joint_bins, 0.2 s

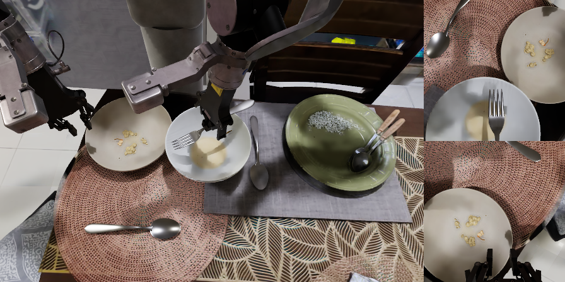R joints 82 65 -98 -128 132 43 -52, 329 -160 119, 23 20 -95, 43 -90 -8, 24. L joints -95 47 109 -118 -114 61 25, 322 99 116, 6 -18 -98, -85 -52 5, 6. Camera 585 92 552, -46 3 -89, 1 100 3

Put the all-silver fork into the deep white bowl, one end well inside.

128 128 128 128 128 128 128 83 108 121 149 130 136 130 113 0
